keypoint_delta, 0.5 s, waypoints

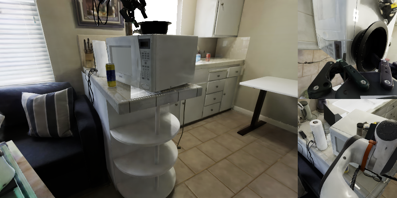R -36 -97 794, 46 77 44, 56 -64 53, 66. Camera 271, 0 36 93, 100 1 0

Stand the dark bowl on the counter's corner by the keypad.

R508509510501503496506497499
